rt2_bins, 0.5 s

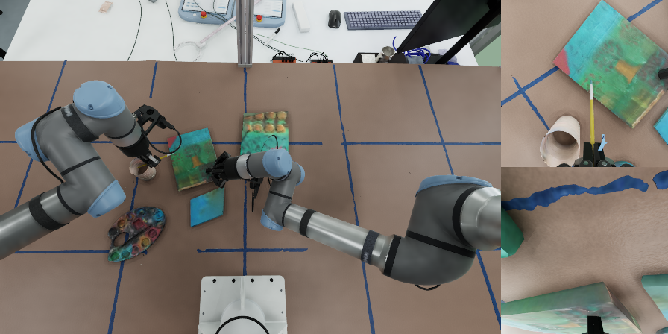R 465 123 34, 14 74 -66, -98 18 0, 0. L 462 297 134, -5 4 -100, -56 -83 -1, 5. Camera 194 -4 829, 34 -2 -94, -1 -100 2

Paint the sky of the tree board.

0 128 128 128 128 128 128 254 79 116 126 125 134 209 255
